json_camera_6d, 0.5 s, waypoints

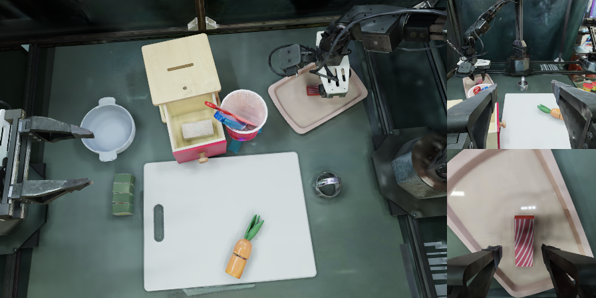R 243 -153 755, 7 31 95, -2 -95 31, 44. L -194 12 436, 99 -11 0, 10 93 -35, 63. Camera 715, 0 -29 -96
{"right": {"position": [0.243, -0.153, 0.755], "rotation": [-0.997, 0.042, 0.062, -0.021, -0.951, 0.308], "gripper": 0.044}, "left": {"position": [-0.194, 0.012, 0.436], "rotation": [-0.034, -0.352, -0.935, 0.100, 0.930, -0.354], "gripper": 0.063}}

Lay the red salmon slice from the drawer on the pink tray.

{"right": {"position": [0.252, -0.169, 0.668], "rotation": [-0.998, 0.041, 0.052, -0.024, -0.953, 0.301], "gripper": 0.045}, "left": {"position": [-0.194, 0.012, 0.436], "rotation": [-0.033, -0.352, -0.935, 0.100, 0.930, -0.353], "gripper": 0.063}}
